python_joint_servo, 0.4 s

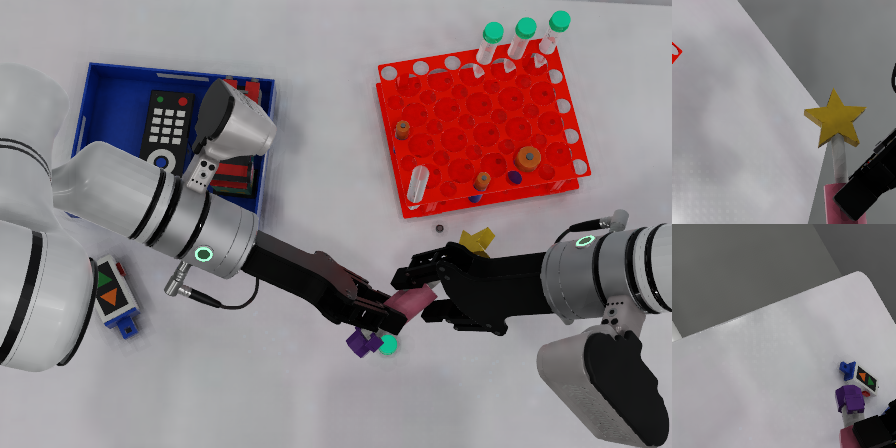R joints 96 56 -30 101 46 30 -200, 307 -42 225, 7 67 -74, 52 61 60, 37. L joints -94 -99 77 -50 94 97 -94, 294 -10 218, -29 -83 -48, -60 -23 76, 24. Camera 172 31 932, 27 0 -96, 0 -100 0
right.servo_j([1.684, 0.981, -0.527, 1.769, 0.804, 0.523, -3.492])
right.gripper.move(0.037)
left.servo_j([-1.633, -1.732, 1.339, -0.868, 1.649, 1.685, -1.635])
left.gripper.move(0.024)

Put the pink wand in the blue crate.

right.servo_j([1.706, 0.946, -0.555, 1.779, 0.784, 0.552, -3.474])
right.gripper.move(0.038)
left.gripper.move(0.000)
